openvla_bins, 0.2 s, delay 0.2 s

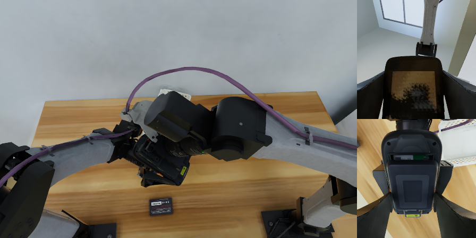R -31 90 519, -55 21 81, 43 -76 49, 59. L -4 133 560, 89 44 -10, 42 -75 51, 75. Camera 742, 4 -53 -85

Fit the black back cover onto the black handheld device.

128 128 127 128 128 128 52 128 128 128 128 128 128 99
